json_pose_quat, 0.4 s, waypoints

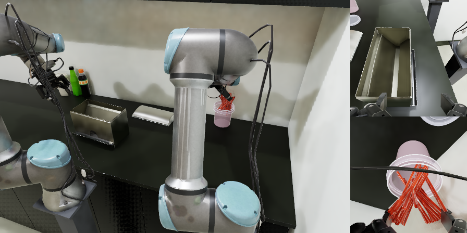R 684 -188 170, 36 -55 -76, 84 55 0, 80. L 328 524 216, -6 -57 -82, -99 11 0, 87. Camera -422 -276 744, 79 27 -54, 31 -95 -1
{"right": {"position": [0.684, -0.188, 0.170], "rotation": [0.307, 0.446, 0.825, -0.164], "gripper": 0.080}, "left": {"position": [0.328, 0.524, 0.216], "rotation": [0.225, 0.637, -0.710, 0.200], "gripper": 0.087}}

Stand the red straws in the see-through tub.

{"right": {"position": [0.684, -0.186, 0.150], "rotation": [0.307, 0.445, 0.825, -0.165], "gripper": 0.040}, "left": {"position": [0.327, 0.524, 0.216]}}
